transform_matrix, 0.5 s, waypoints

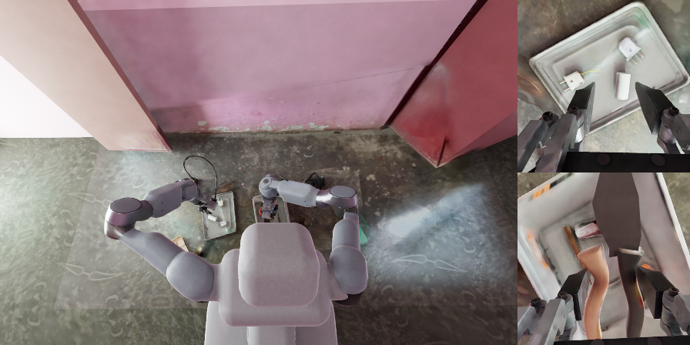R 369 -9 119, -18 -2 -98, 20 98 -6, 47. L 391 306 160, -4 -24 -97, -94 33 -4, 42. Camera -27 28 1550, 42 1 -91, -1 -100 -2
right matrix: -0.963 0.203 -0.176 0.369 0.209 0.978 -0.019 -0.009 0.168 -0.055 -0.984 0.119; gripper: 0.047
left matrix: -0.329 -0.944 -0.039 0.391 -0.913 0.328 -0.243 0.306 0.242 -0.044 -0.969 0.160; gripper: 0.042

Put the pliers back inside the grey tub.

right matrix: -0.960 0.213 -0.180 0.372 0.222 0.974 -0.032 -0.027 0.168 -0.071 -0.983 0.045; gripper: 0.003
left matrix: -0.329 -0.943 -0.039 0.391 -0.912 0.329 -0.244 0.306 0.243 -0.044 -0.969 0.160; gripper: 0.043
